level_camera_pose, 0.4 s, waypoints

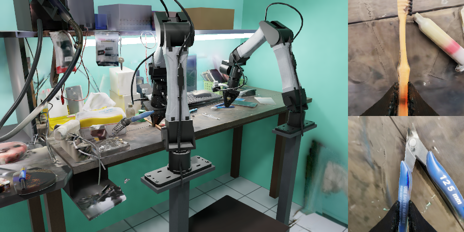R 272 386 1427, -23 97 -4, -5 3 100, 12. L -72 372 1092, -15 95 29, 88 0 47, 12. Camera 416, 0 30 95, 100 -1 0
R568597607477597496495503600012 L482593523485595529588500547012

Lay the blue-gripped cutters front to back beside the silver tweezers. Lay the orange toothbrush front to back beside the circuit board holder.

R568589607474597498494500600000 L482589522484594529588500548000
